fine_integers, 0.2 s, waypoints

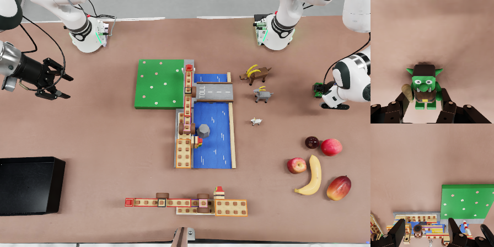R 462 -404 333, -1 48 -88, -100 0 1, 68. L 308 708 24, -51 5 -86, -9 -100 -1, 51. Camera 855 34 1047, -33 -1 -94, 0 100 -2
46186,-40367,33263,-19443,19516,5029,6775,30761,70837,2435,-29952,1377,8225,5084

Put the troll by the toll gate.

46170,-40367,33263,-19444,19518,5033,6796,30646,70808,2675,-29952,1377,8225,1015
